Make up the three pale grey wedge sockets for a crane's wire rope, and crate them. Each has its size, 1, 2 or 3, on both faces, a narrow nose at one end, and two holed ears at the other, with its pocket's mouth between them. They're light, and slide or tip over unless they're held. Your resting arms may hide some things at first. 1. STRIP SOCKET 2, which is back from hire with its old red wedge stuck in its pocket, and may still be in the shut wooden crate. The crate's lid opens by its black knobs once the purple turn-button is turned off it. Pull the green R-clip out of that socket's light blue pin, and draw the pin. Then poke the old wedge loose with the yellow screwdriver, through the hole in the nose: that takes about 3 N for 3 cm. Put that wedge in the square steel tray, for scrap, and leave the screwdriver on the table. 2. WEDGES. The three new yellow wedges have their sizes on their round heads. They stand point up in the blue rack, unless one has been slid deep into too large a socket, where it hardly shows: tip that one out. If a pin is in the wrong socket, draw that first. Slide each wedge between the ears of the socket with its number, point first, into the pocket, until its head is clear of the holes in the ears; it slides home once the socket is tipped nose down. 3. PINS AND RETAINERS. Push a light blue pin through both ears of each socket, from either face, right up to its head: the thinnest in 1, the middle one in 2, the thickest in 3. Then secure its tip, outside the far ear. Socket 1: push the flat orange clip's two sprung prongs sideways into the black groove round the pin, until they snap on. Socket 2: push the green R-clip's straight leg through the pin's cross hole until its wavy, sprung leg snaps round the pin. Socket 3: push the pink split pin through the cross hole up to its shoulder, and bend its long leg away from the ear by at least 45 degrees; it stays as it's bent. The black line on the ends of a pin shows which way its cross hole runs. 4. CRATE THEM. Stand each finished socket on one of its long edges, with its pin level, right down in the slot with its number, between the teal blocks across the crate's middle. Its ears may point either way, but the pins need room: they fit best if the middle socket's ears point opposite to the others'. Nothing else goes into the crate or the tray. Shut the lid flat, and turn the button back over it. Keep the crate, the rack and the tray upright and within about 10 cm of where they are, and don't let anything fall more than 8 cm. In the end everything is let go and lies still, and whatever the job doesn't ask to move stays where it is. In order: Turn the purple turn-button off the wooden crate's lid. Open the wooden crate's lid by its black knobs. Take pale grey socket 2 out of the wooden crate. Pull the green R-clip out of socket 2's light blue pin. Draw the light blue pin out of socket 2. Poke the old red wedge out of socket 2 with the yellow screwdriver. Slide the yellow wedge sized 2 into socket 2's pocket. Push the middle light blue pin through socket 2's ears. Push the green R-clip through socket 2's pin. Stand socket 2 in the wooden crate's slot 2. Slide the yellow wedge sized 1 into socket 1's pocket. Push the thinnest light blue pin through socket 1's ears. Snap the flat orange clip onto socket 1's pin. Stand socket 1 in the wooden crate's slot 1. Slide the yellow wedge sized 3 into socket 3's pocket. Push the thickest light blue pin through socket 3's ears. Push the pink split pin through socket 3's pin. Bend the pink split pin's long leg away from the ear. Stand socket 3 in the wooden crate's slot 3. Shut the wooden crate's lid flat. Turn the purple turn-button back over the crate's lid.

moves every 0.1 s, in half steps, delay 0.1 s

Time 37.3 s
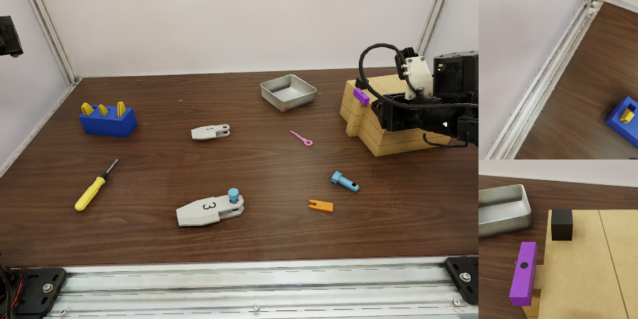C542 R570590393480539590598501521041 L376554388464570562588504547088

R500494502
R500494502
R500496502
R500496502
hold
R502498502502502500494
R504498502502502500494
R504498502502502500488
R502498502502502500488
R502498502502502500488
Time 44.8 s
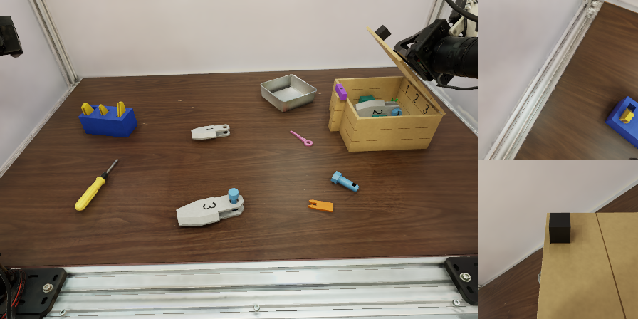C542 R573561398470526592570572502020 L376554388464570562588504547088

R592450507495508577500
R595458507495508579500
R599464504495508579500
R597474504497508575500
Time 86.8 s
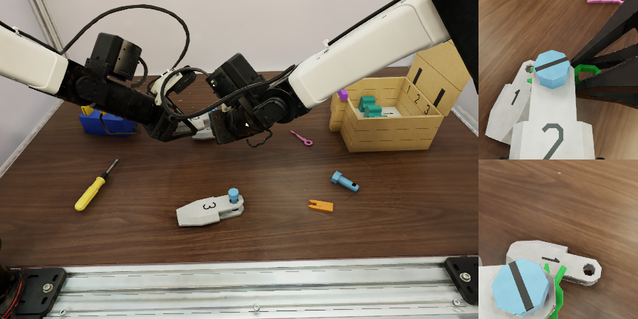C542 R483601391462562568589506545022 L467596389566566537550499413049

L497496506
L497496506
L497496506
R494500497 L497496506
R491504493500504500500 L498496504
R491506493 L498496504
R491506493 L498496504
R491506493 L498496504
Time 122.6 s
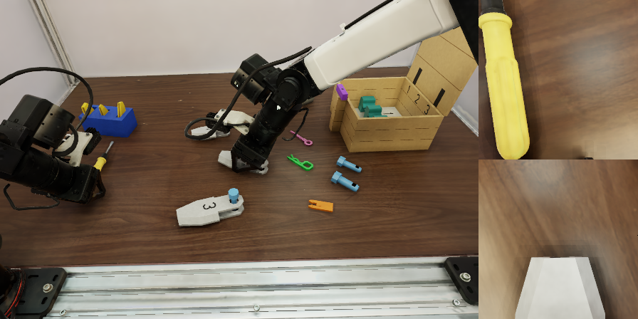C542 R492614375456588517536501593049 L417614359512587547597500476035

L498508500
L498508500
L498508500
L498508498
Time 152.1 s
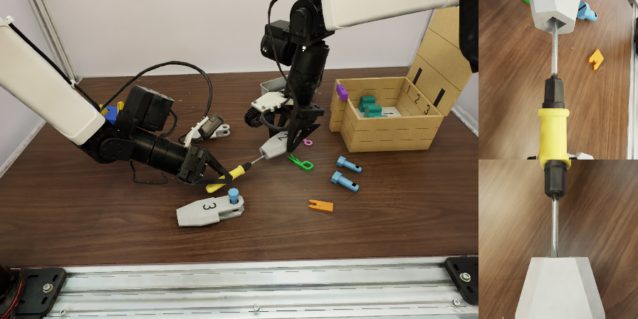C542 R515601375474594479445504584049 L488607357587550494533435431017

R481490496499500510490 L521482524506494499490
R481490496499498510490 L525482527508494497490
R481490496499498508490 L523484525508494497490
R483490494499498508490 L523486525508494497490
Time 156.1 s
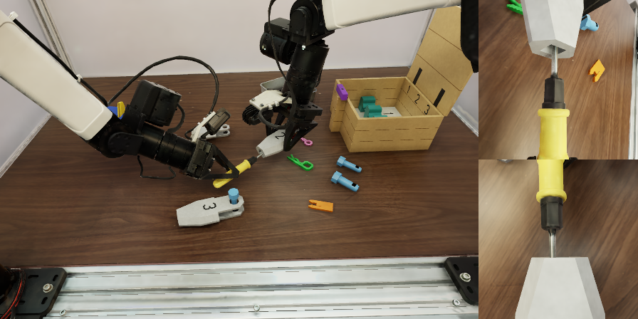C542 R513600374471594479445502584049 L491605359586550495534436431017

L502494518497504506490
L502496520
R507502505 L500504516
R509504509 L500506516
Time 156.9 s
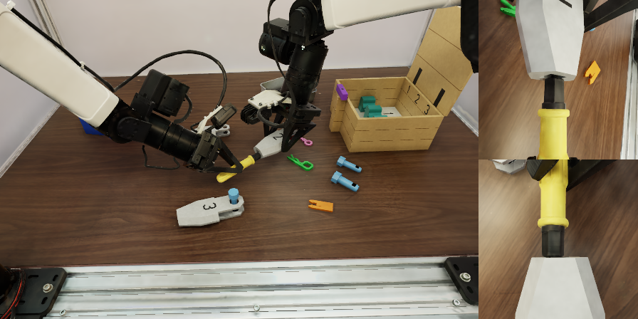C542 R512600373470593477445502583049 L493604360585552491533434433017

R509504507 L496506515
R509504507 L496506515
R507502507 L498506514
R507502505 L497506510
R505502505 L497504506
R504502503 L497504504
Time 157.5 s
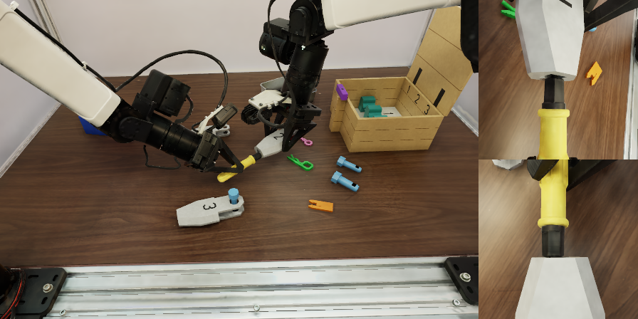C542 R512600374470593478445502583049 L494604361585552491533435432017

R504502502 L496504502
R504502502 L496504502
R504502502 L496504502
R504502502 L498502500
R506502499 L498502500
R506502499
R506502499
R506502499
R506502499
R506502497
R504502498
R506502499 L491504495
R508502501 L485504492
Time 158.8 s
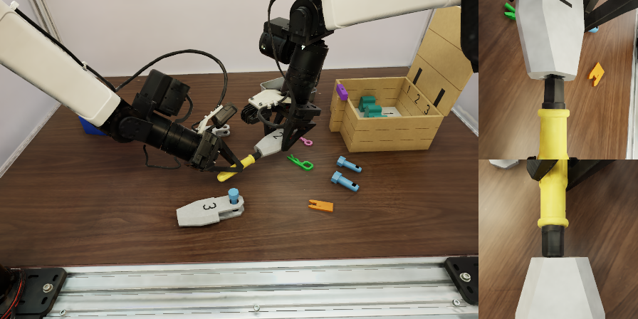C542 R512600374470593479445501583049 L494604361585553492533435431017

R508502501 L470506482
R506502497 L454506471
R506502497 L437508461
R506502497 L432508456
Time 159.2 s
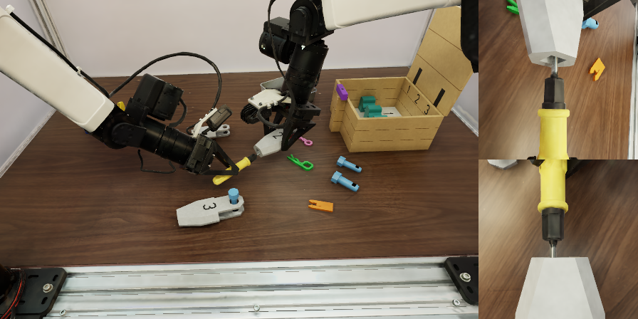C542 R512600374469593479445500583049 L490605360585552493533436430017

R506502497 L435506464498500504490
R508500497 L440502473501498506490
R509496511498514498490 L429502496510490519490
R511494525500526498490 L424486519525484525490
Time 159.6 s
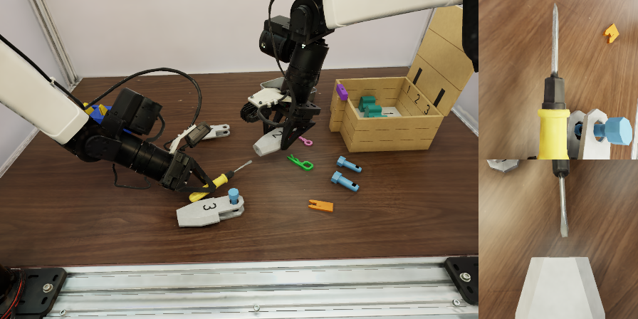C542 R512599374468592480445499583049 L478611353581559493541436435017

R521494558498556496490 L407462547546476535490
R528496583498580496490 L382464561554468548490
R534498611496606498490 L371464570559466553490
R538502628498622500490 L370468572559464555490
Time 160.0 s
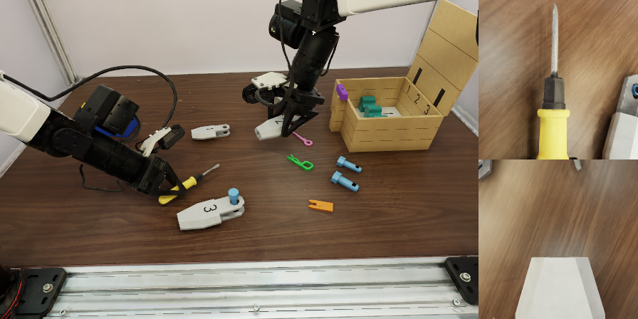C542 R514594381461591487464498593049 L461612356565575512563456436017

R541512638498634498490 L387472562552470548490
R546524644498640498490 L406472556547476541490
R545538642496638498490 L440466550539484525490
R547544639498636498490 L465462546534490514490
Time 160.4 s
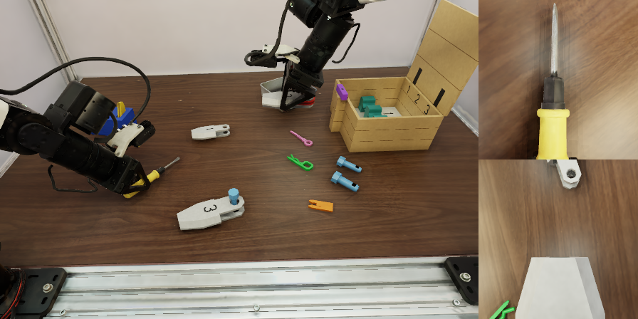C542 R518589399457590510520499598049 L442613362537586535581489442017

R544550632498626498490 L491458541529496503490
R540556628500616498490 L507456537524500495490
R532564617502598496490 L518454534521502489490
R531570605501586494490 L524452533520504485490
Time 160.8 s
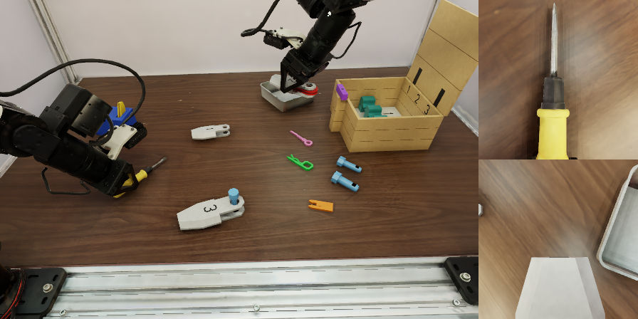C542 R522588413464589529567503574049 L437613363527587540584499445017

R531570591501574494490 L526452533520504485490
R530568583503568494490 L526452533520506483490
R531566577503562492490 L526454531518504486490
R531566575503560492490 L525462527516504486490
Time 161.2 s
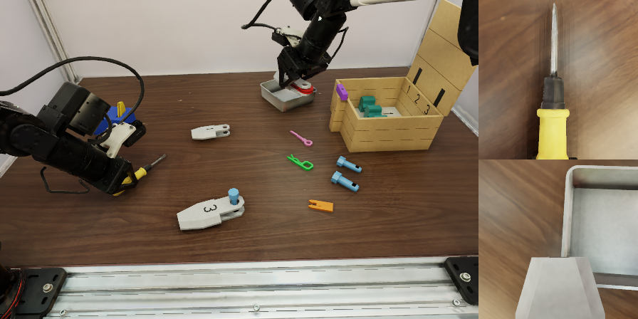C542 R524591422472589536585505552049 L436612364528586543584501445017

R529568571503556492490 L522482519511504489490
R534572562501552490490 L518500514507504491490
R534572550501546488490 L513518508503502496490
R533570542500538486490 L506538501
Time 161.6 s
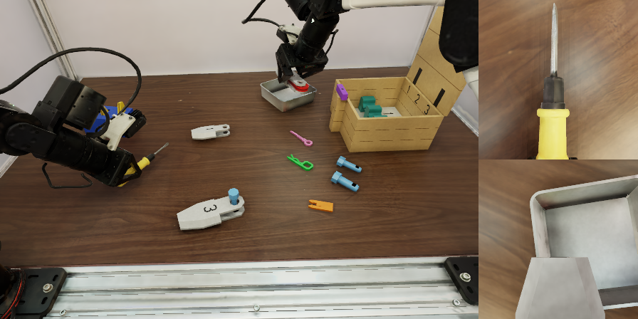C542 R524593430477588542593508535049 L439608367532581548583500444017

R532566532500530486490 L501546494
R530560529500524486490 L497542490
R527558527500520486490 L499526494
R527558525500518484490 L502516496
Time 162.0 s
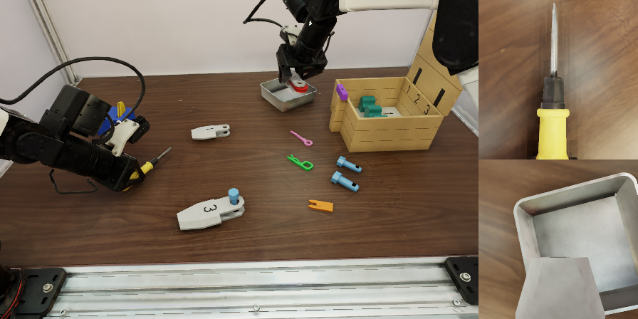C542 R525594431480588543596508528049 L439612368532581548583500444017

R525560525502516484490 L499516492
R527562523500516484490 L497518488
R525560521500514484490 L495518489494500501490
R520544518503512488490 L494520487494500503490
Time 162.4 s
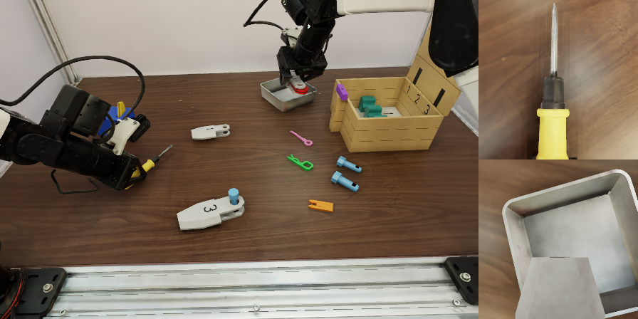C542 R527597432484589543597506524049 L440612369533580550583500444017

R512518517505508491490 L494518487494500503490
R506492513508504497490 L497512490
R499484510508500501490 L502504496
R497488506 L502502498
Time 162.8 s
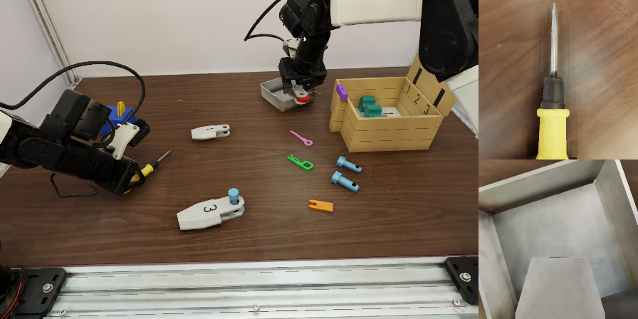C542 R529603434490590543598501520049 L439614367532581548583500444017

R498490500
R500492496
R501494494
R501496494
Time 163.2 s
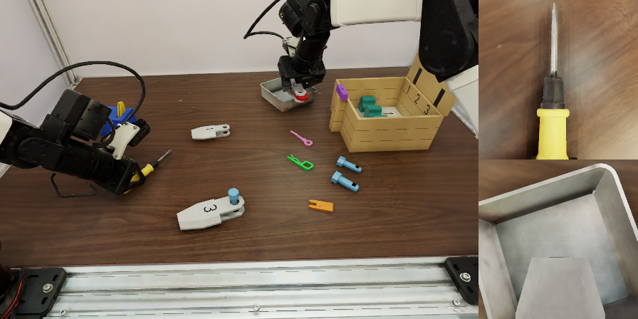C542 R529602435489589545598501520049 L439614367532581548583500444017

R501496494
R501496494
R501496494
R501494494
R500490496
R498488498
R498490500
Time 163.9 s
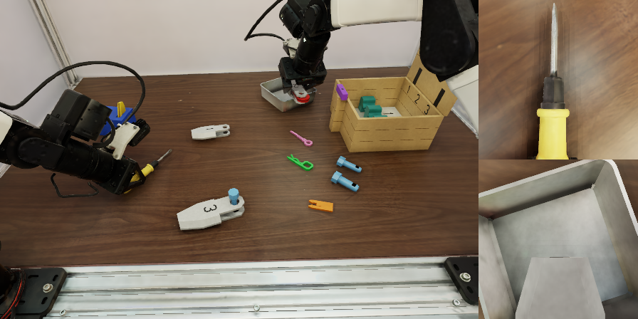C542 R529602434490589544598501520049 L439614367532581548583500444017

R498496500
hold
hold
hold
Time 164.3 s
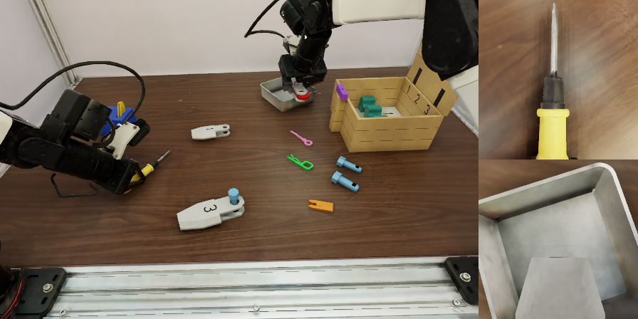C542 R529601435489589545598502521049 L439614367532581548583500444017

L498502498498500500516
L498502498498500500516
L500502498498500500515
L498502496
L498502498
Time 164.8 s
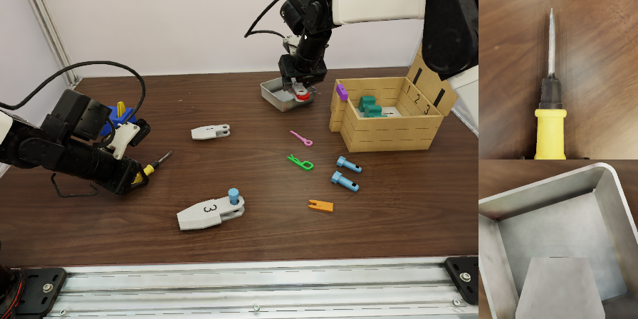C542 R529601435489589545598502521049 L440614367533581548583499444031

L496502498
R497500510504502502490 L496498497
R496496521510502503490 L496494497
R491488543525502505490 L490478487496500502500
R486480564539502509490 L485462478495500505500
R482478581552502512490 L485438478498500502500
R483476589558502511490 L493416489506500497500
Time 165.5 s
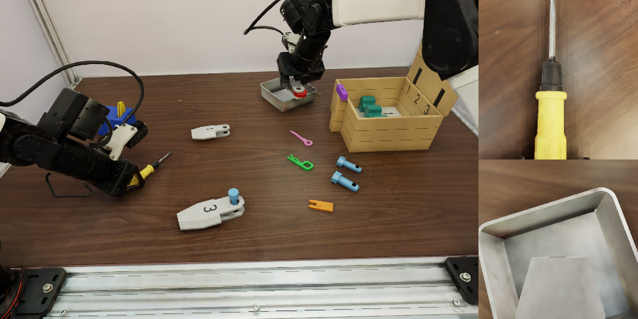C542 R527601439486585552598503521049 L438613364531584545583499444032

R485468590558502511490 L498422498507500495500
R483464593558502511490 L498440500506500497500
R486478584550504510490 L498466500
R489500572539504507490 L500478504
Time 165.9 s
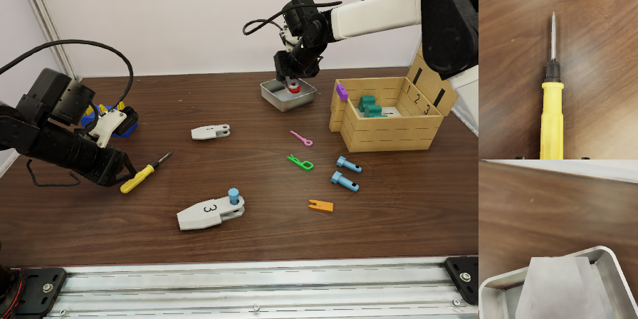C542 R525598449482571568597503523049 L436604363532583545583499444032

R491518560535504506490 L505474509507500495500
R492536551533504506490 L510470517511500493500
R496536535537504506490 L512468519511502493500
R499530522543504507490 L512468519513502492500
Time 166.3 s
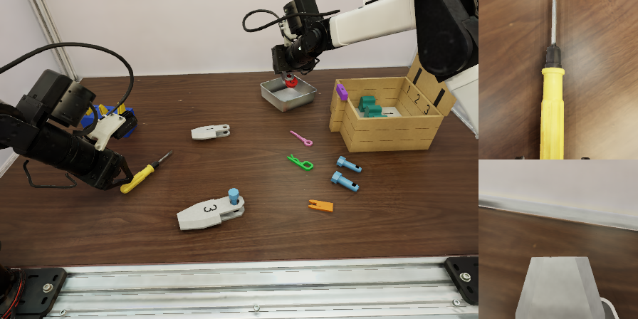C542 R523595457479558579597504523049 L435605361530585543583499444032

R501528512541504507490 L512470519511502493500
R501514506539504507490 L510476515509500495500
R497496508535504508490 L507486511508500497500
R497488510529504509490 L505494507
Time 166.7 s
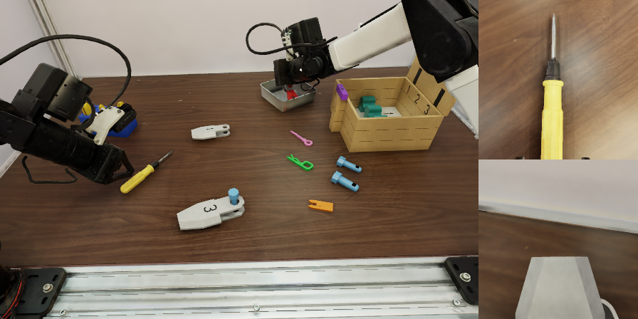C542 R525601457479548585597502523049 L436602363532583546583499444032

R495488509523504507490 L503496506
R497494506517502504490 L500498504
R498502502510502503490
R498508498508502501490
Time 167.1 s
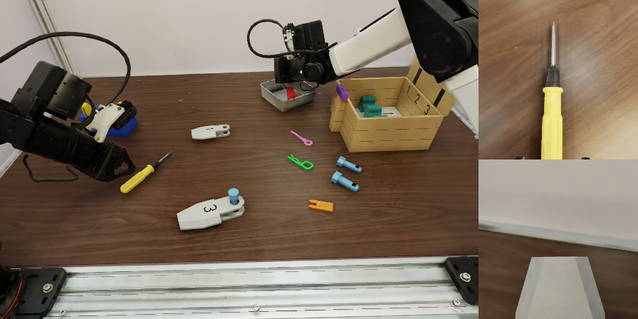C542 R524598459479539589597502522049 L437601363533582547583499444032

R498500498506502501490
R498490500506502501490
R496474500508502503490 L498504498
R496460502508502503490 L498504498
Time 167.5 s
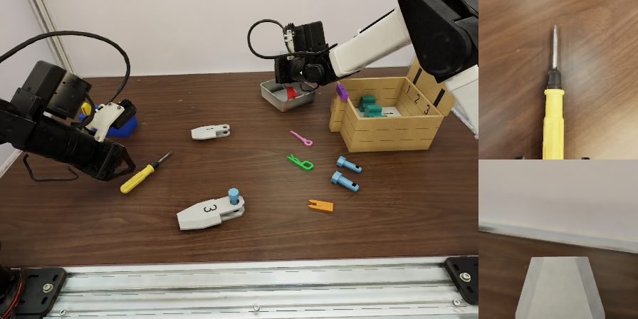C542 R525598459479539590598502522049 L437601364533581548583499444032

R496450502510502503490 L500504498
R494442503510500503490 L500504496
R494440503510500503490 L500504496
R494438503511500505490 L500504498
R492440503511502505490 L500504498
R495442505511502505490 L500504498
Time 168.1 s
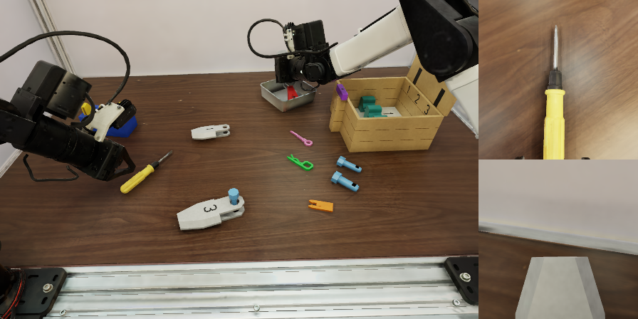C542 R525597459480539590598501522049 L437601364532581548583500445032

R493446505511502505490 L500504496
R492446503511500505490 L500504498
R492446503511500507490 L500504498
R492448503511500507490 L498504498
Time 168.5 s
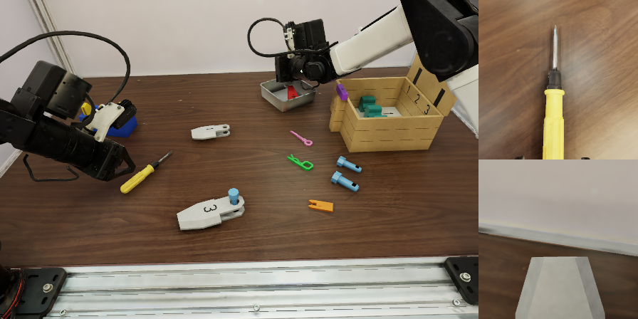C542 R525596459480538590598501522049 L437601364533581548583500444032

R492458503509500505490 L498504498
R492476503506500503490 L500504498
R492494503 L498504498
R492504501 L500504498
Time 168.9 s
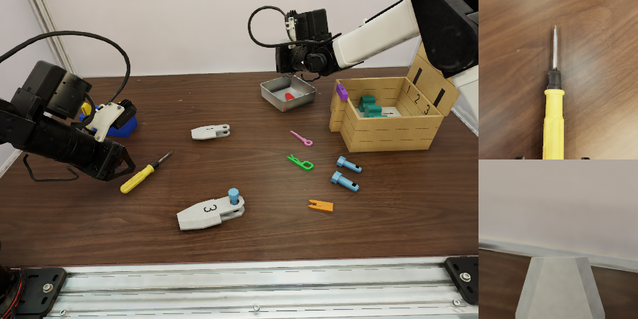C542 R525589459480534592598502521049 L437601364533581548583500444032

R494506501 L498504498
R498506502
R500508502
R500510502
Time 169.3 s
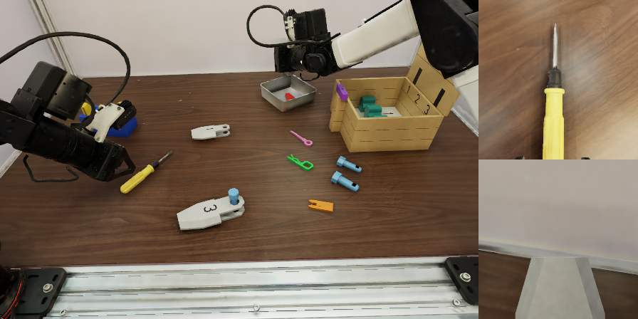C542 R524589459479533592598502522049 L437601364532582548583500444032

R500510502
R502512502
R502514500
R502516500
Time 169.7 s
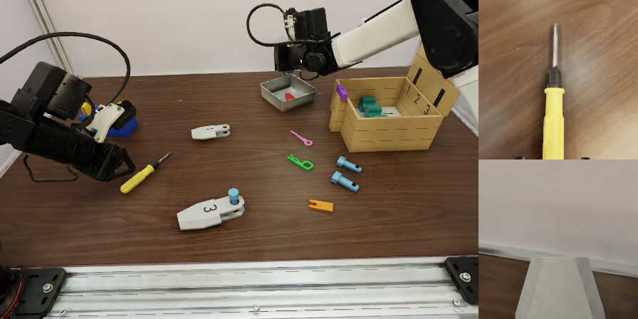C542 R524588459479532592598502522049 L437601364532582548583500444032

R502516500
R497510488496494497490 L500492504498500500500
R489504479493488493490 L499486510496498502500
R469496441488468483490 L495462529491494505500
R449488408483450476490 L492438547487488508500
R429482364478430466490 L484408583483482510500
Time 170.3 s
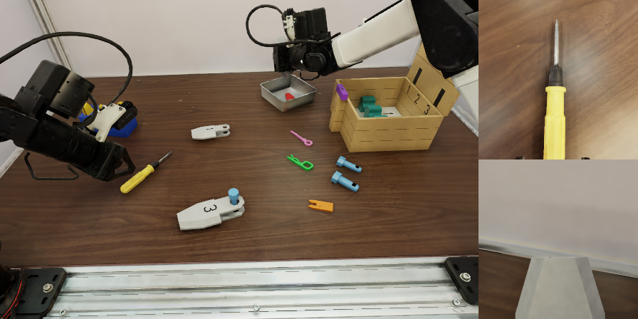C542 R523589457475535590596500527049 L436600365530583546584500446032

R414468339475416463490 L476402598477478513500
R408478324475408461490 L457416608468474516496
R413504317473404459490 L447430609462472517500
R423544310468404453490 L434456605462472517500
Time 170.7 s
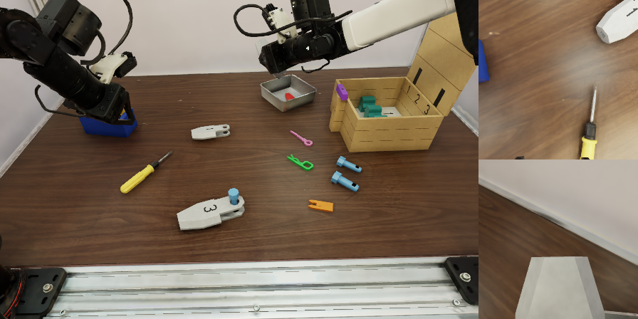C542 R510581439452545575581489558049 L434585385520587545591500458030

R430574303464404450490 L429474597461472515500
R436586300462406448490 L427500575463476511500
R436574300462406452490 L427512559465478510500
R437558314467408458490 L441518531471484508500
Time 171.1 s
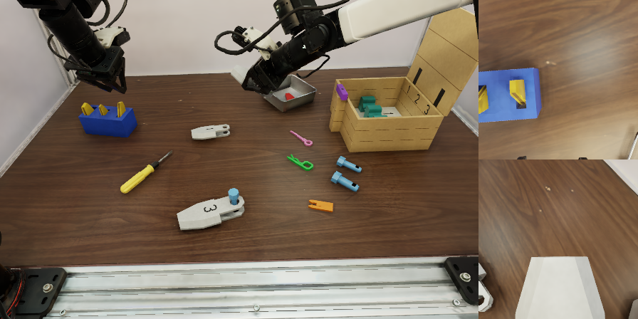C542 R498588415438564545546484587049 L425582405509594534596501472029

R438560324469410461490 L458512515476490505500
R449596331467416460490 L474502499484494502500
R463632329462420454490 L483492494490498501500
R477646342462432454490 L489488491494498501500
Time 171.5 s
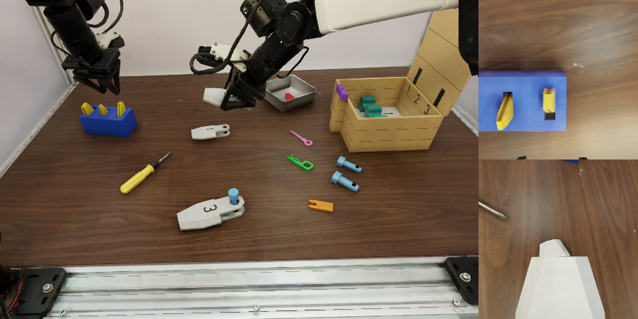C542 R484590395436575516506483598049 L419585410505597525598501478029

R485636361465440460490 L493488493
R501612393470458471490 L493488495
R512592420473470479490 L493488495
R523570443476482485490 L493488495
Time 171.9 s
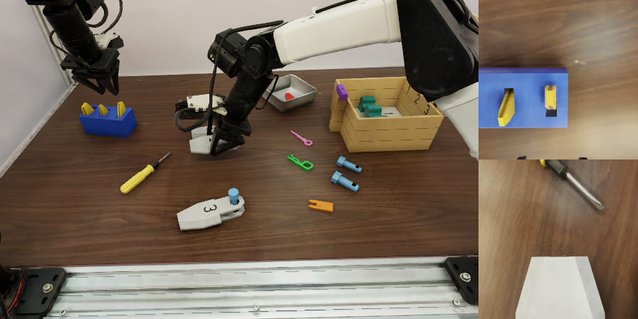C542 R477607380447585495478492597049 L419585409505597524598501478029

R525556455478488489490 L494494497
R523544459478492489490 L496498497
R523536459479494490490
R523536459479494490490
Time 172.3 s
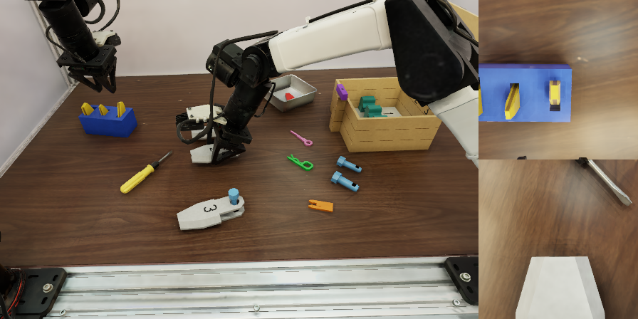C542 R477611379449585493474492596049 L417584409504597523598501479029

R523536459479494490490
R523536459479494490490
R523536459479494490490
R523536461478496489490
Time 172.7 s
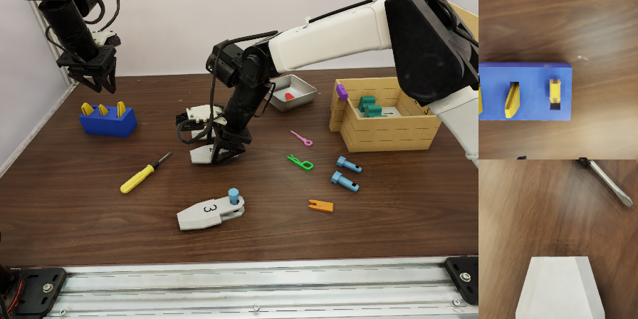C542 R477611378448585492473493596049 L417584408504597523598501479029

R524532467482496488490
R521524475487498490490
R514512484493500495490
R512510486493500495490
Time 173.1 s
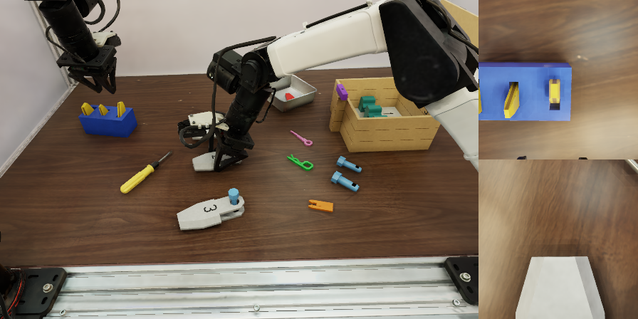C542 R478613375450586486472499596049 L417584408504597523598501479029

R512512486493500495490
R512510486493500495490
R513510488493500495490
R511510489493500495490
R511510491493502495490
R511510491495502495490
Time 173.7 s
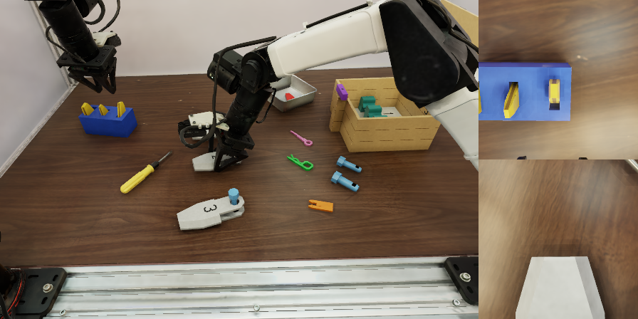C542 R478613375450585486471499596049 L418584408504597523598501479029

R511510491495502495490
R509510491495502495490
R509510495497502494490
R507510495497502494490
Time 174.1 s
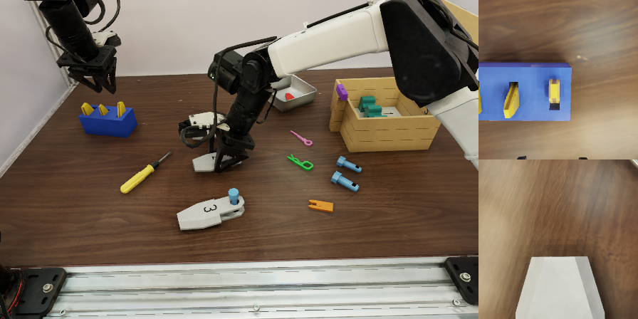C542 R479613374450585485471500596049 L418584409504597523598501479029

R507510495497502494490
R508510497497502494490
R508510497497502494490
R507510495497502494490
R508510497497502494490
R508510497497502494490
R508510497497502494490
R508508497
R508510497
R508508497 L501510506496500500500
R508510497 L501518510492500501500
R508508497 L505540522484498502500
R508510497 L503558526478496503500
R508510497 L503570522474496503500
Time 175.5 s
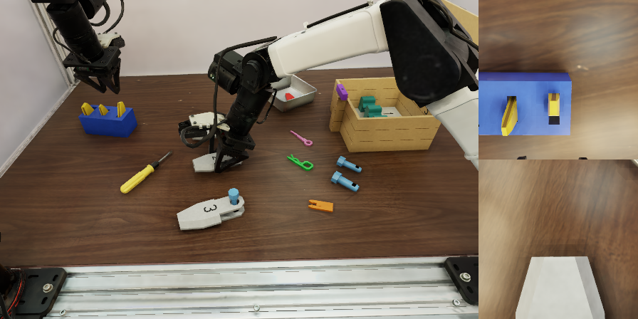C542 R479613374450585484471500596049 L418587413504598521598501479029

R508508497 L499574512474496503500
R508510497 L498558498482496502500
R508510497 L495542491488496501500
R508510497 L495522489494496499500
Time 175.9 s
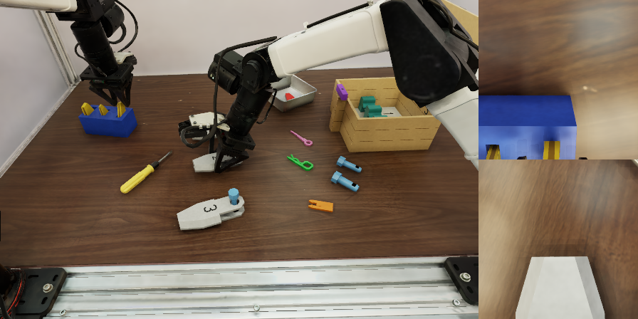C542 R479613374450585484471500596049 L419598417502599512598500479029

R508508497 L495516489496496498500
R508508497 L494516487494496501500
R508508497 L494516483494496501500
R506508497 L496516482492496501500
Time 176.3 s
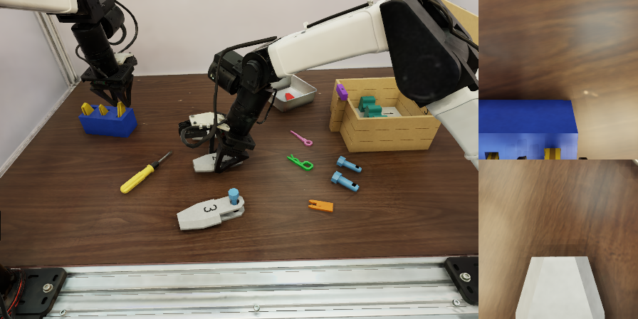C542 R479613374450585484471500596049 L419599418503599512598500479029

R506508499 L496516482492496501500
R506508499 L496514482492496501500
R506508497 L496514482492496501500
R506508497 L496510484494496501500
R506508499 L497506490
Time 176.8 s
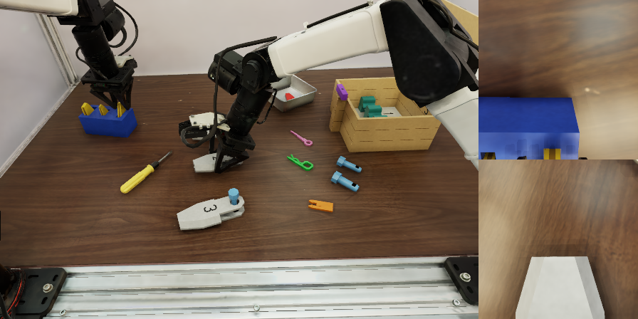C542 R479613374450585484471501596049 L419600416503599511598500480029

R506508499 L497502494
R506508499
R506508499
R506508499
